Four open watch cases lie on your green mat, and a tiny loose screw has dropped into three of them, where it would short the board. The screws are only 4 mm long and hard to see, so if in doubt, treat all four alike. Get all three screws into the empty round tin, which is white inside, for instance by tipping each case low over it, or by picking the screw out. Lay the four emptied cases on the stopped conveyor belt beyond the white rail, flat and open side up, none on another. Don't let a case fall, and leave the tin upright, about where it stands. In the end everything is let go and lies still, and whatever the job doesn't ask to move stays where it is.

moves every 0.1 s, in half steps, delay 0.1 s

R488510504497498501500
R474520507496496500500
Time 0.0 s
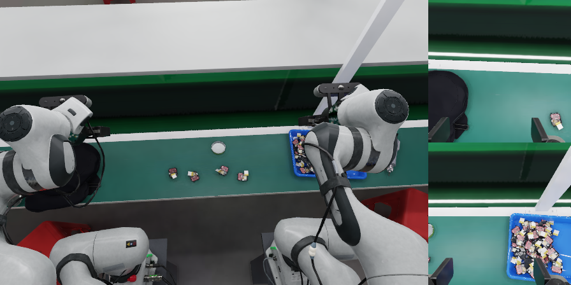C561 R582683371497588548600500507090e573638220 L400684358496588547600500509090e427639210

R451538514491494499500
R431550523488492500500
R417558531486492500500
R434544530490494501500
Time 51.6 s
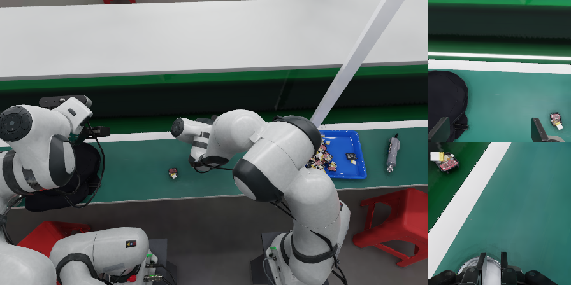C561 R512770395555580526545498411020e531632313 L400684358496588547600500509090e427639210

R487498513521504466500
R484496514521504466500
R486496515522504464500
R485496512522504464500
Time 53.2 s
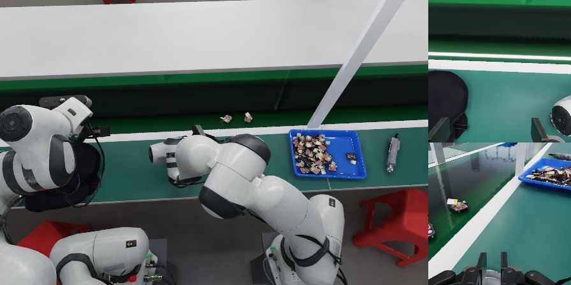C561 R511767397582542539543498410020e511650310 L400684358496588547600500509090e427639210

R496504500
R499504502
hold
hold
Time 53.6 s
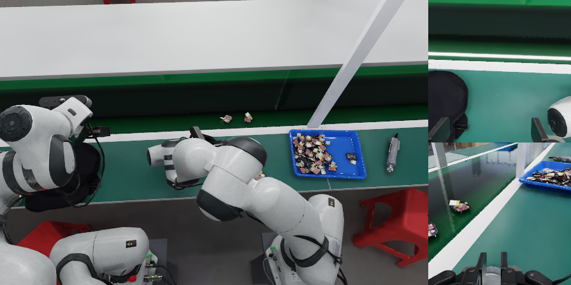C561 R510768397583540540544499410020e509652309 L400684358496588547600500509090e427639210

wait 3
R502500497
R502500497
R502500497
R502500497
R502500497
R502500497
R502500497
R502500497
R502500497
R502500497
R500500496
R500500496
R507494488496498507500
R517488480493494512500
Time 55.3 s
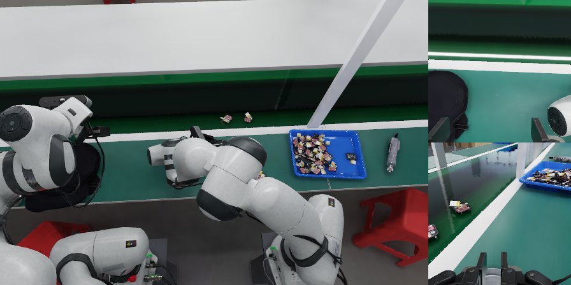C561 R510767397583540540543499410020e510650309 L400684358496588547600500509090e427639210

R535478463488488523508
R552468447483480532508
R550466453484482530508
R560466441482480533506
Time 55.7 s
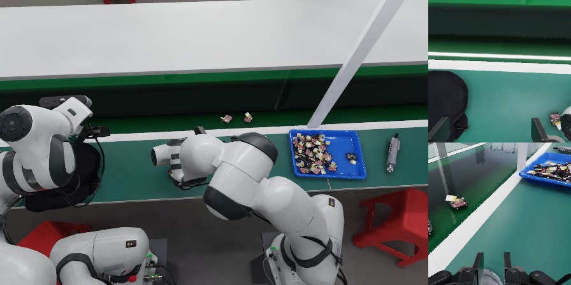C561 R514765392576551541549498413028e518641307 L400684358496588547600500509090e427639210

R565472437480478537506
R553482448484480530506
R559490443480480532507
R560494438476478535506
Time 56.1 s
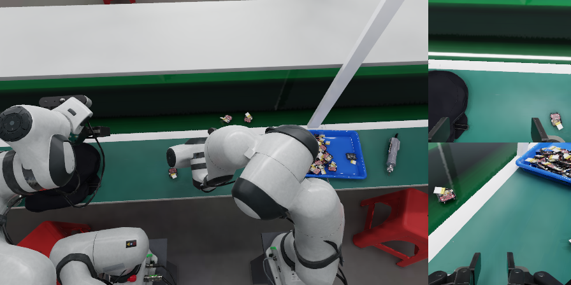C561 R522762385563565542556499417033e534626304 L400684358496588547600500509090e427639210

R546498453480480528505
R553496446479480530506
R555494442475478532505
R543494454481482526505
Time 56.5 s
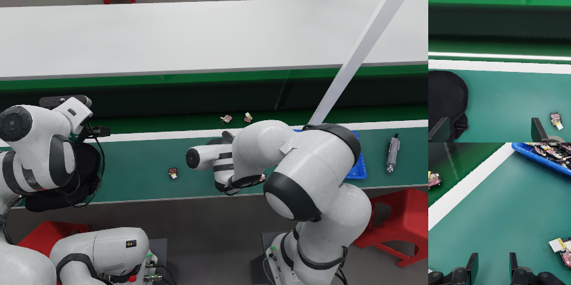C561 R529763377549578539564498423043e550618300 L400684358496588547600500509090e427639210

R549490448478480528507
R552490443475478532506
R540490454479482527506
R546492449478482528506
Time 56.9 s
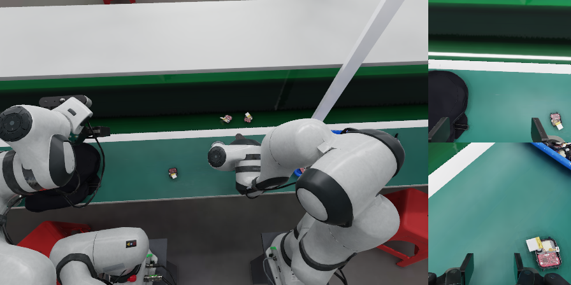C561 R537764369535588532571497429050e565614296 L400684358496588547600500509090e427639210

R544494448478480528506
R537496455480482525505
R535502458481486523506
R527506465485488521505
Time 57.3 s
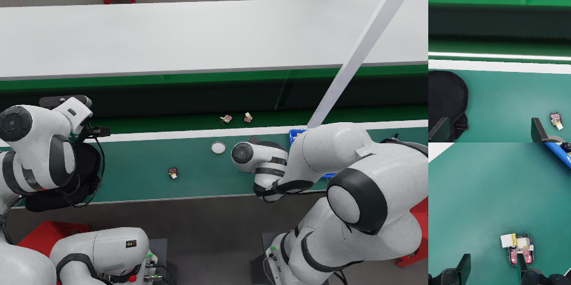C561 R544764362523594524577497437056e577613292 L400684358496588547600500509090e427639210

R521510470487490518505
R516510475486494515500
R513508482490496513500
R509504489491496511500
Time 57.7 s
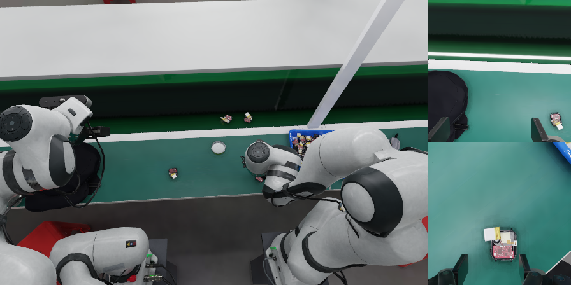C561 R548767358516597519581498441061e583613290 L400684358496588547600500509090e427639210

R507504493494498510500e526504500
R506506494494500510500e522504502
R504508493494500510500
R499506494495498508500
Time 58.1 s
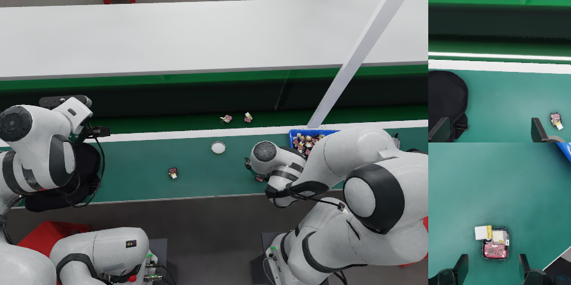C561 R550769356513598515582498442061e584613290 L400684358496588547600500509090e427639210

R497504498497498505500
R494500501
R495498504
R494498506
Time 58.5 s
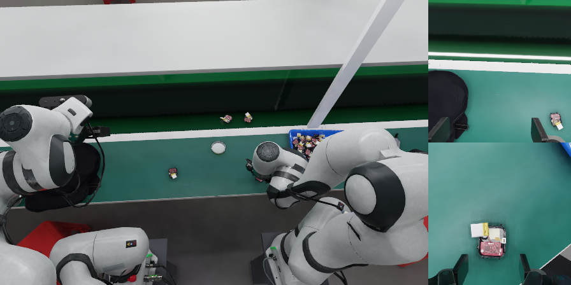C561 R550769355512598515582499443061e585613291 L400684358496588547600500509090e427639210

R496498507
R496498507
R497498505
R499498506
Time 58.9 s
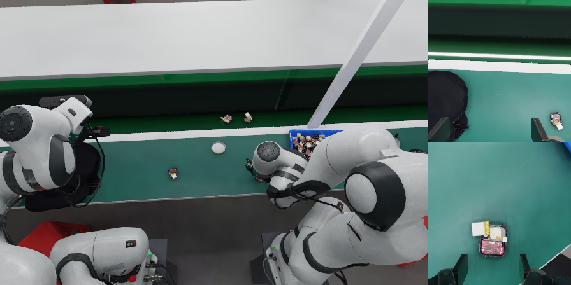C561 R550769355511598514582499443061e585613291 L400684358496588547600500509090e427639210

R499498506
R500496507
R500498507
R501498506
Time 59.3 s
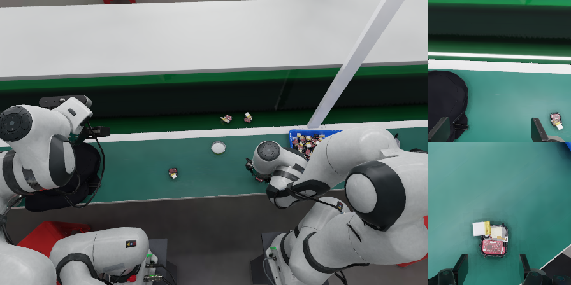C561 R549769355510598514582500443061e585613291 L400684358496588547600500509090e427639210

hold
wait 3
R503512502500502500500
R505522503500504500500
R505524503
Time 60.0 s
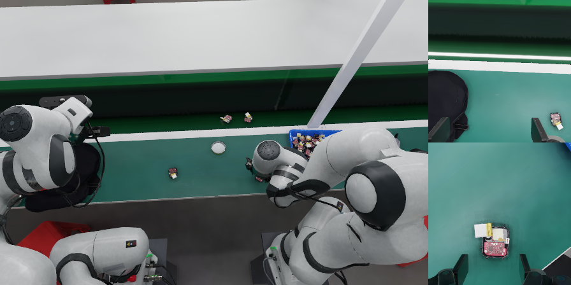C561 R549769356509599515582501442061e585613291 L400684358496588547600500509090e427639210

R508532503
R508538503499504497500
R510542504499504494500
R511542505499506494500
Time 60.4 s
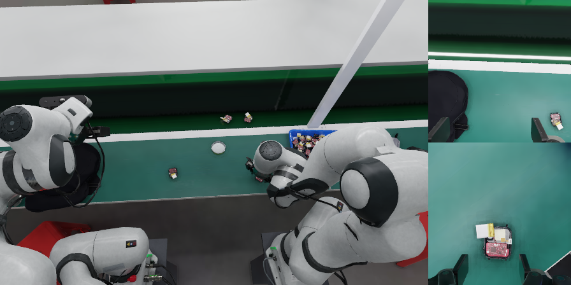C561 R549771356507599514581502442061e582613293 L400684358496588547600500509090e427639210

R512540507500506493500
R510538506500506493500
R510538506500506496500
R508534505500506496500
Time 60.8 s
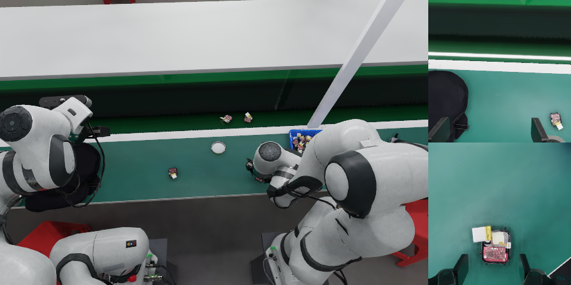C561 R549774357508599514581502441061e576614297 L400684358496588547600500509090e427639210

R507528504500506496500
R508524503499506494500
R506520501500504496500
R504518500
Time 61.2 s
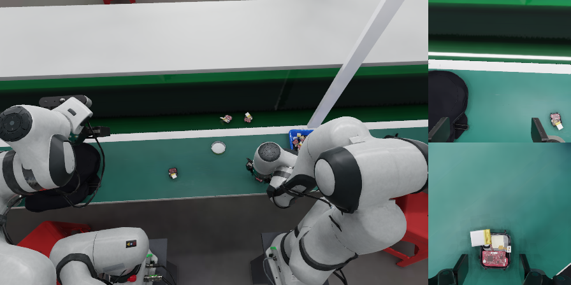C561 R550775357509599514580501441061e573614299 L400684358496588547600500509090e427639210

R504518500
R506516499
R506514499
R506510499
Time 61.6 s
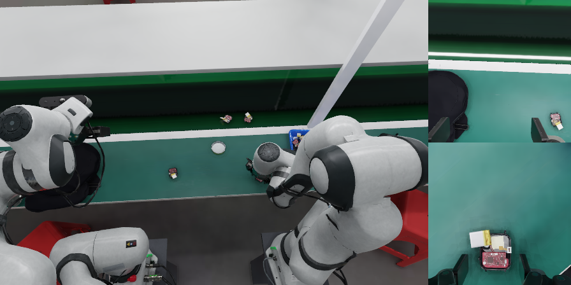C561 R550777357510599514579501439061e570614301 L400684358496588547600500509090e427639210

R503504499
hold
hold
R498496499
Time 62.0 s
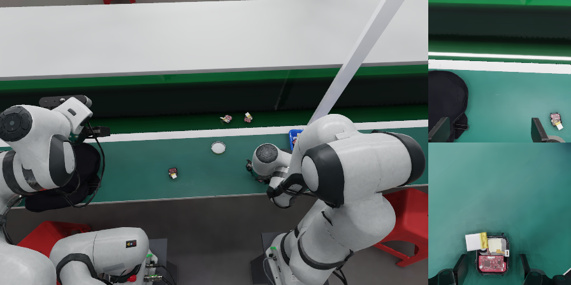C561 R551778357511598514580499440061e568615302 L400684358496588547600500509090e427639210

R498496499
R498496499
R498496499
R498496499
R498496499
R498496499
R498496499
R498496499
R498496499
R498496499
R498496499
R498496499
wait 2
R502500497
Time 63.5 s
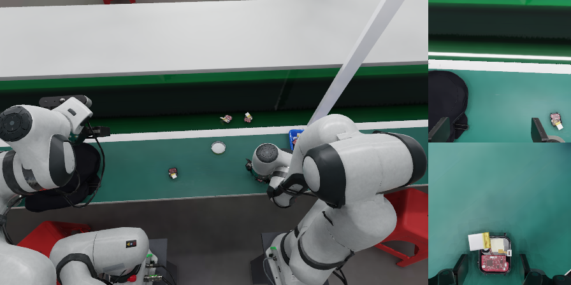C561 R550777358511598515580500439061e568615302 L400684358496588547600500509090e427639210

R503500495
R503502495
R501502494
R501502494498500499490
R501502494498500499490
R502502497498500499484
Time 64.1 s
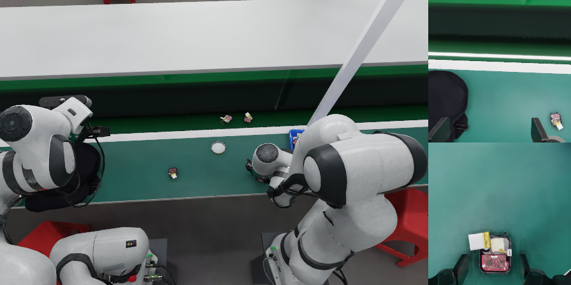C561 R550777358510598514580500439052e569615302 L400684358496588547600500509090e427639210

R502502497498500499493
R503500499498500499490
hold
R500500500500500500493
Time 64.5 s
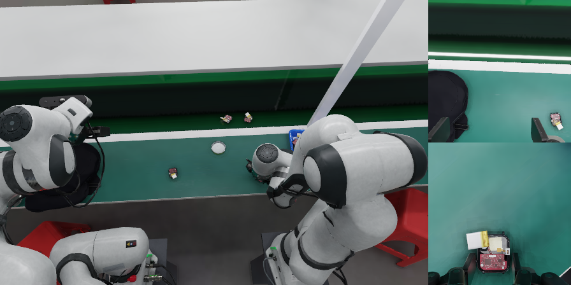C561 R551777357511598514579500439042e568615302 L400684358496588547600500509090e427639210

hold
R500500500500500500493
hold
R500502500500500500493
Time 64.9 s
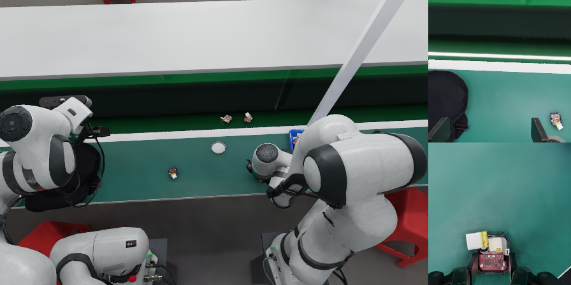C561 R551777357511598514579500439036e568615302 L400684358496588547600500509090e427639210

R500502500500500500495
R500502500500500500492
R500502500500500500492
R500488500500500500485
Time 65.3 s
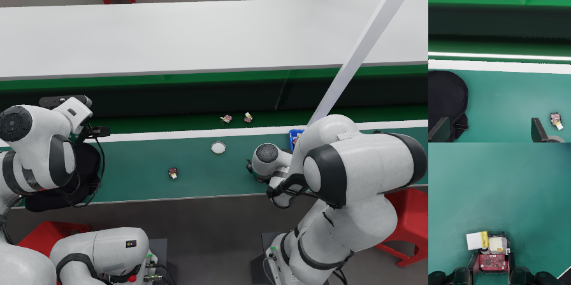C561 R551777357511598514579500439035e569615301 L400684358496588547600500509090e427639210

R500474500500500500485
R494452506500500500485
R485432509
R461438528500504504490
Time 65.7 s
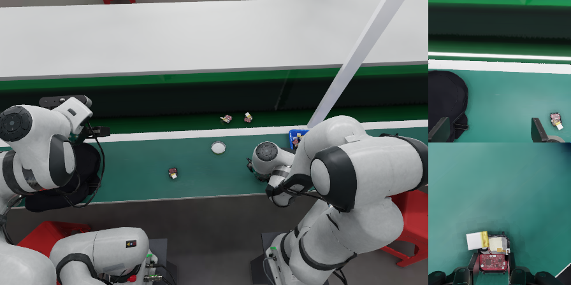C561 R552774358513598513579498439035e574614298 L400684358496588547600500509090e427639210

R440452543501508506490
R437472548501508503490
R436490566502508497490
R435500578503510495490
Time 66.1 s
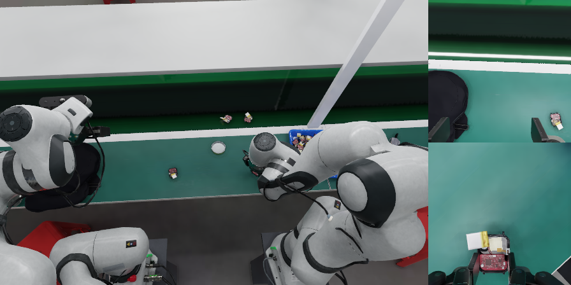C561 R542767362508599511576502435035e580613294 L400684358496588547600500509090e427639210

R436508592504510490490
R457514584506506487490
R457518589505506484490
R453520591505508484490
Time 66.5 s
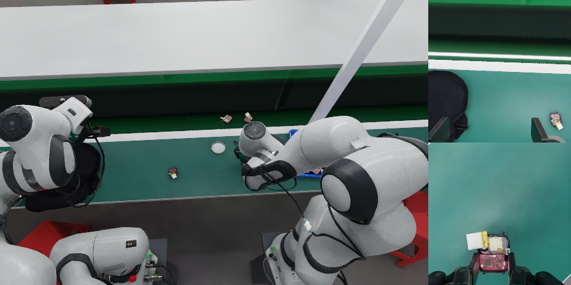C561 R533765369506599510572502431035e571614297 L400684358496588547600500509090e427639210

R443518599506508487490
R453518586507506485490
R450520589507506485490
R447520589507508485490
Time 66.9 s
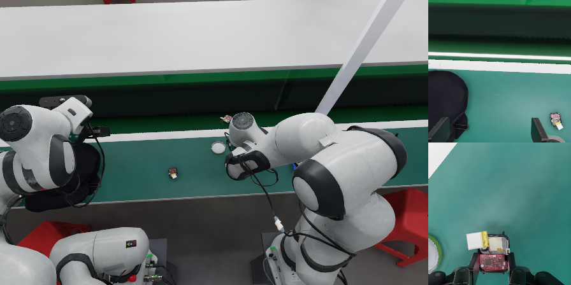C561 R525765378508599510569502427035e559616300 L400684358496588547600500509090e427639210

R438518596507510485490
R452520585507508485490
R452522588511508483490
R454524585513508480490
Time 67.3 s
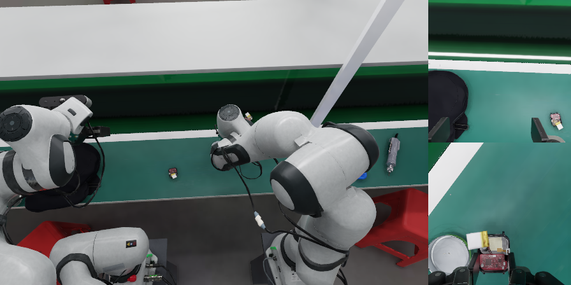C561 R517764386511599511566501425035e549619303 L400684358496588547600500509090e427639210

R454524582515510479490
R458524571514510481490
R463524564518508476490
R469524558520508472490
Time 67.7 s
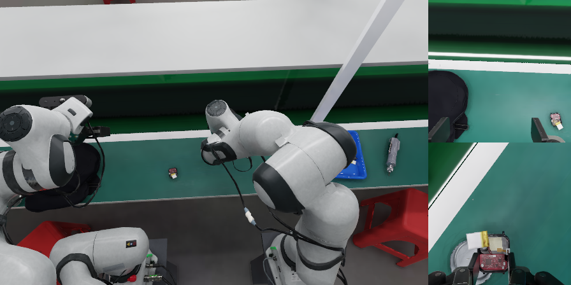C561 R512765392516598513563500422035e541622304 L400684358496588547600500509090e427639210

R477522552519506474490
R488522546522504472490
R497522543526502469490
R501522540528500466490
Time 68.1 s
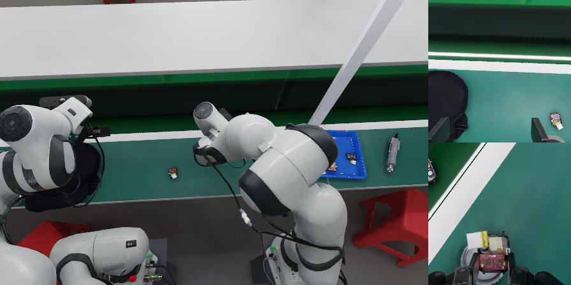C561 R509766394525595518561499421035e534626303 L400684358496588547600500509090e427639210

R500524538529500464490
R497522538532500463490
R497520543532498463490
R496514545535498463490e409566469
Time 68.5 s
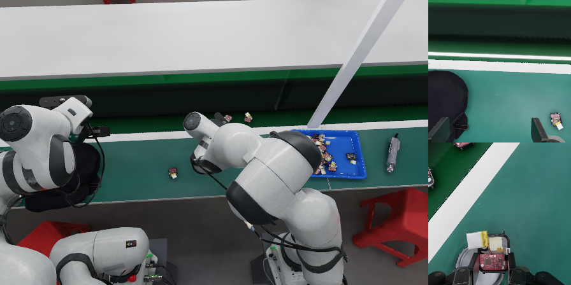C561 R510769393537590525560497420035e527630300 L400684358496588547600500509090e427639210

R495510546535498463490
R493504545535498463490
R493500545534496464490
R491496544536494466490
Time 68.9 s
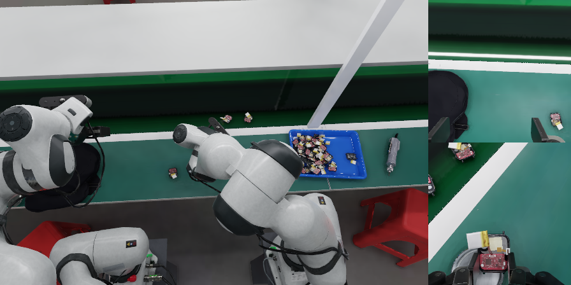C561 R510770393549581532559496419035e519635296 L400684358496588547600500509090e427639210

R491494544537494464490
R490492543538494465490
R487490544539494463490
R486488545541492460490
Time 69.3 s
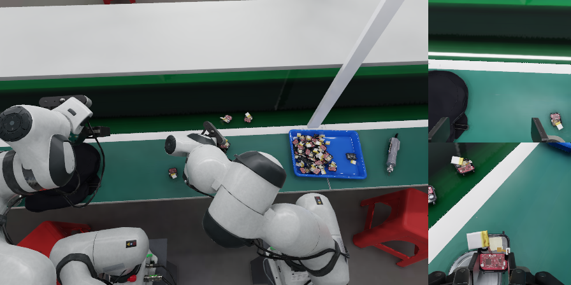C561 R511769393560570539558495419035e512641291 L400684358496588547600500509090e427639210

R483486546542492458490
R482486548544490459490
R479486548544490459490
R479488548539488468490
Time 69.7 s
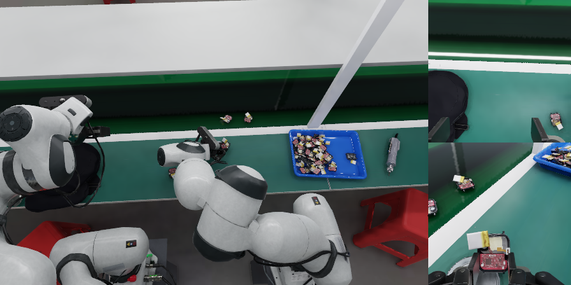C561 R511769393570555545557494418035e506649286 L400684358496588547600500509090e427639210

R478488547531488477490
R479488546524488484490
R481486542521490489490
R482484541520490491490
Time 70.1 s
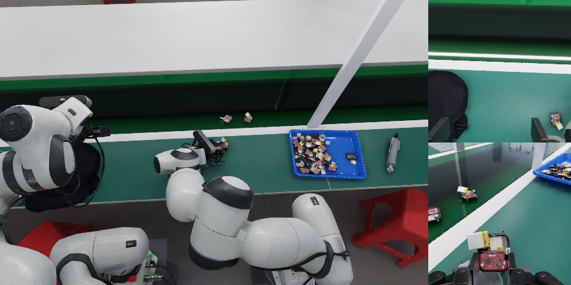C561 R511769394574547549557495418035e501655283 L400684358496588547600500509090e427639210

R481486538519490493490
R485492531516492493490
R493500519511494493490
R498506511507496493490
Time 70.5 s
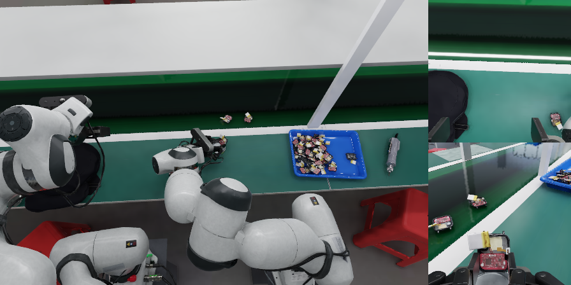C561 R508766398573543554560499420035e500657282 L400684358496588547600500509090e427639210

R503506507503498495490
R503504502
hold
R501496498
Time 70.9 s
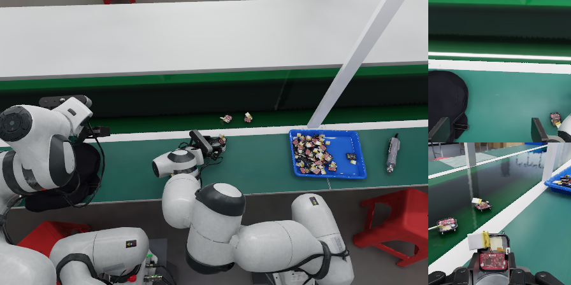C561 R508767399573539556561499421035e499661281 L400684358496588547600500509090e427639210

R500496496
R501498494
R503500492
R501502491
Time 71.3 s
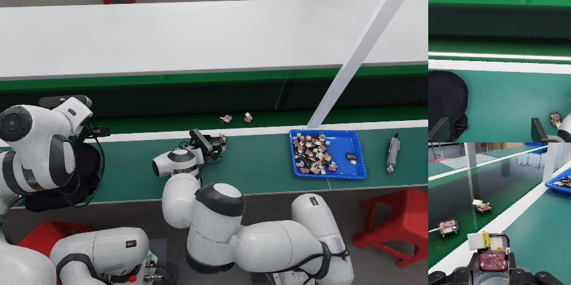C561 R508767400573539556561500421035e499661281 L400684358496588547600500509090e427639210

R501502491
R501502491
R503502492
R503502492
R504502493
R507504493
R508504495
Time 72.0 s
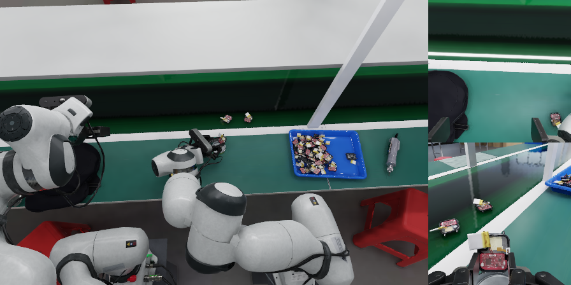C561 R508767399573540556561500421035e499660281 L400684358496588547600500509090e427639210

R507504497
hold
hold
hold
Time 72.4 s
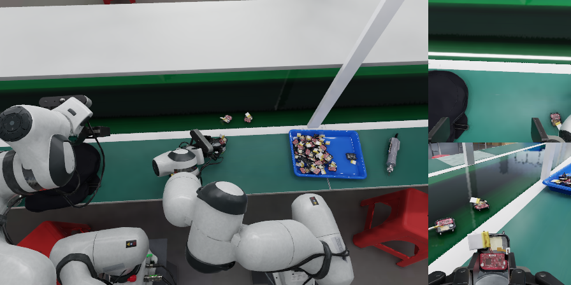C561 R509767399573540555560499420035e500659282 L400684358496588547600500509090e427639210

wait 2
R496492502498494503490
R496484502495490508490
R492478514487480518490
R487472525480472525490
R480476539474468531490
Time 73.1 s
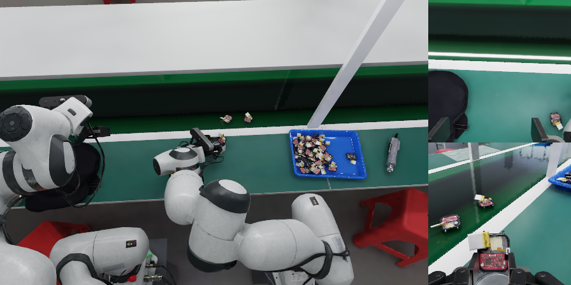C561 R507766401567547558566498425035e502654283 L400684358496588547600500509090e427639210

R475482548470466533490
R467490557467464531490
R464496565467464531490
R461498570466464528490
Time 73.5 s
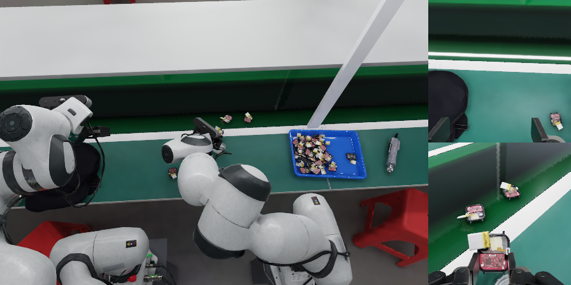C561 R503764409548566558578498438035e510644291 L400684358496588547600500509090e427639210

R458500571464464527490
R453504572464464524490
R446504575464464524490
R444518578465466523490
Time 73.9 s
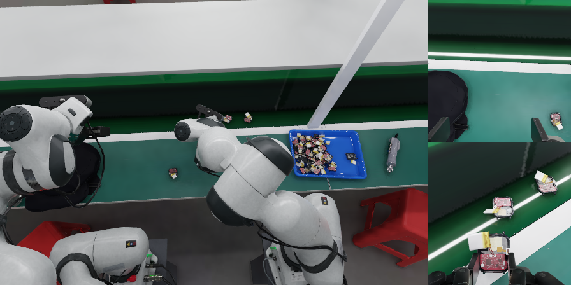C561 R498765419528582550589498454035e521637306 L400684358496588547600500509090e427639210

R447532573467468519490
R457540558475476513490
R464554546478480510490
R467562534480484506490
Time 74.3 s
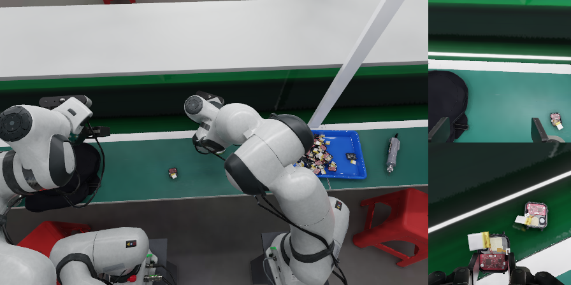C561 R493765428513590541595500468035e530636320 L400684358496588547600500509090e427639210

R471568527481488505490
R476570527485490502490
R481570526486492500490
R485568521488496500490
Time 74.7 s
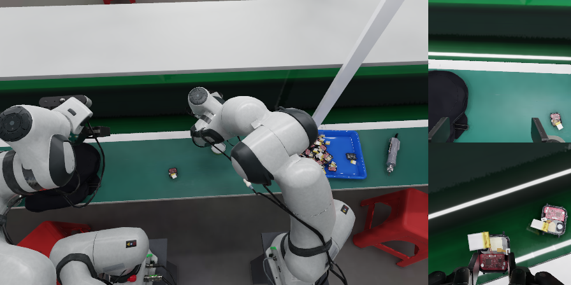C561 R491768431508593535597501476035e534638326 L400684358496588547600500509090e427639210

R486566519489498498490
R488564516489498498490
R486566515488498500490
R487566513488498500490
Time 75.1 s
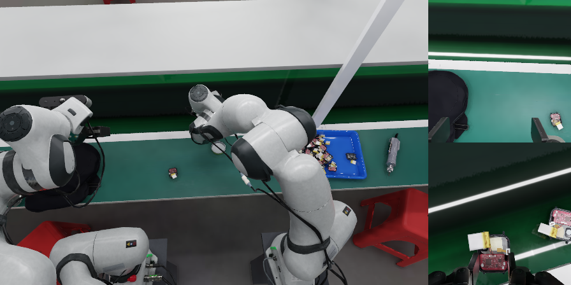C561 R490770432507594532598501479035e534641329 L400684358496588547600500509090e427639210

R490562513491500499490
R493558512493502500490
R493554507494502499490
R492550505494502499490
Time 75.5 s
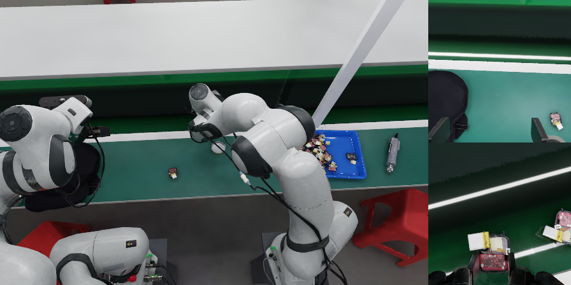C561 R489772433506595531598500480035e534642330 L400684358496588547600500509090e427639210

R492550505494502499490
R492550505494502499490
R494546506
R498540503
